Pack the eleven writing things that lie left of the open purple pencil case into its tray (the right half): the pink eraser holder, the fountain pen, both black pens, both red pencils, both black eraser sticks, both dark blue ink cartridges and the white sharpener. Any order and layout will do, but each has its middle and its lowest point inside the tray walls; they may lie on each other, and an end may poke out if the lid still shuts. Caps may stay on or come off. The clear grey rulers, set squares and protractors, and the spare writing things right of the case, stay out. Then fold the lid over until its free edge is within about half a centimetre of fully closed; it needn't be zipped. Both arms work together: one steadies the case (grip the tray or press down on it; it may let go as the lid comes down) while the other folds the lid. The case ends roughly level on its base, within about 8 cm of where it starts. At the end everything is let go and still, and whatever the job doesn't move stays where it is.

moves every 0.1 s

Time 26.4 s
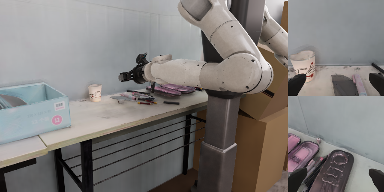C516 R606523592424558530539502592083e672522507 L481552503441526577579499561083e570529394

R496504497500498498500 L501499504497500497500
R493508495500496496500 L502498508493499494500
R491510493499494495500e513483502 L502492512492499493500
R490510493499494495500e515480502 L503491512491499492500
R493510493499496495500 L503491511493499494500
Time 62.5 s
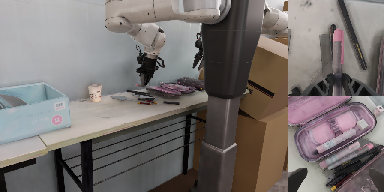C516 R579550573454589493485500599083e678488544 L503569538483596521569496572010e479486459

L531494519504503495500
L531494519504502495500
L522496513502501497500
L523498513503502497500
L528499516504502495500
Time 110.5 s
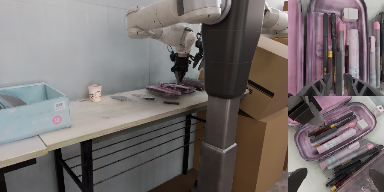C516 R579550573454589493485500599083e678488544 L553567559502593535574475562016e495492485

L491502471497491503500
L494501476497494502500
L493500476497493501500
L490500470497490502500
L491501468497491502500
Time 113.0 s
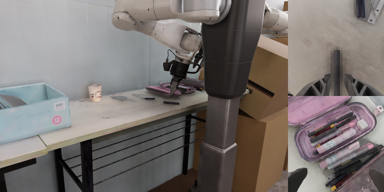C516 R579550573454589493485500599083e678488544 L535573504475597507527501596016e484483472

hold
hold
hold
L500509500
L499518500
L499519500
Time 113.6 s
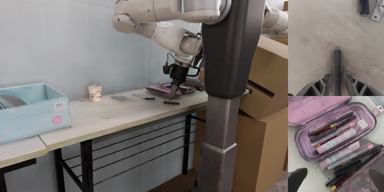C516 R579550573454589493485500599083e678488544 L535578503475597507527500596016e484485472

L500516501
L500511501
L500508500
L500504501500500500490
L500501500500500500490
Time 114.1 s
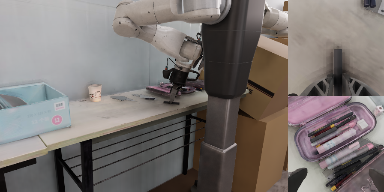C516 R579550573454589493485500599083e678488544 L535582503475597507527501596010e485488472

hold
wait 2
L500494501
L500488501
L499476501
L499468501
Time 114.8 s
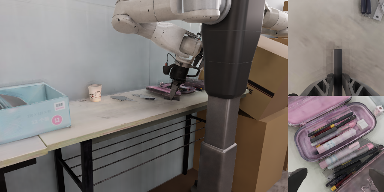C516 R579550573454589493485500599083e678488544 L535576503475597506527501596010e484485472

L500480502
L500494501
hold
hold
L501496512501503499491
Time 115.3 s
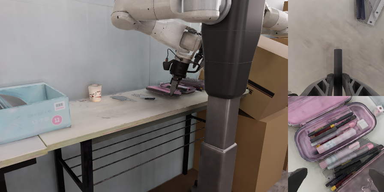C516 R579550573454589493485500599083e678488544 L535572504475597507528500596010e484482472

L502492524502506498491
L502490534504507498504
L502491536504507498500
L502491537503507498490
L501494523502504499490
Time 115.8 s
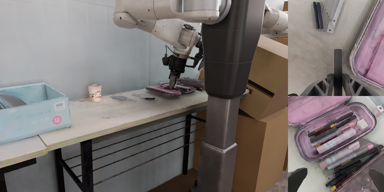C516 R579550573454589493485500599083e678488544 L536568520480597514540495592010e485481474

L501496524503504499504
L503497531503508498500
L503496537503508498490
L502498522502504499490
L502499522502504499504
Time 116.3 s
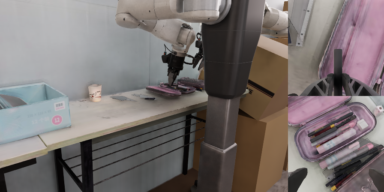C516 R579550573454589493485500599083e678488544 L537567533484597521550490586010e487481477

L503500531503507498500
L503499538504508497490e506513506
L501500522502504498490e503512503
L502501521501504499504
L503500531502507498500
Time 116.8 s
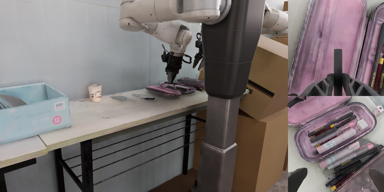C516 R579550573454589493485500599083e678488544 L539567548490596527560484578010e490484480

L503499537504507497490
L501500522502504499490e505510504
L501500522502505499504e506512505
L504501530502507498500
L502499537503507498490
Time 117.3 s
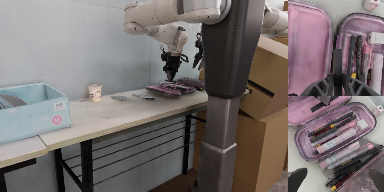C516 R579550573454589493485500599083e678488544 L540567563497595532569479569010e494488485

L501499523502504498490
L500503523502504498504e508511505
L504506531503508498500e513513509
L503505526503505498490
L503513516
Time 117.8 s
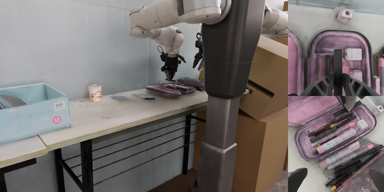C516 R579550573454589493485500599083e678488544 L541569576503593536575474561010e499491489

L506523512500500500504
L506522506
L502514504500500500490
L501508502500500500514
L501505500500500500507
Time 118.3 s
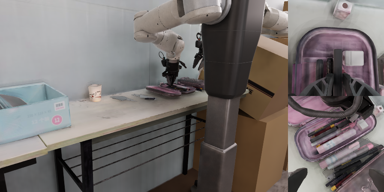C516 R579550573454589493485500599083e678488544 L543576578503593536575474561016e502495491

L500500500
L500497499
L495479495
L490462493
L494472498e491495493
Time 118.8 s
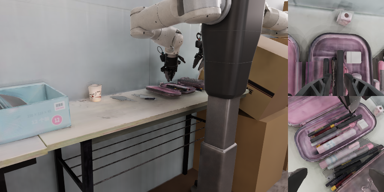C516 R579550573454589493485500599083e678488544 L540567576503593536575474561017e499491489

L501492500e499505497
L503502498
hold
hold
L492500487498496501507
L484500474496491502507
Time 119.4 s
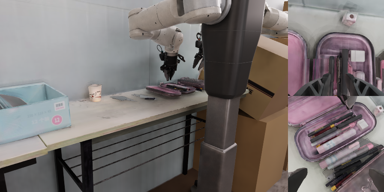C516 R579550573454589493485500599083e678488544 L538567572500594534572476565021e497493487

L487500477497492501500
L489500477498493501500
L484500472497491502500
L483501469496491502500
L484500469496491502500
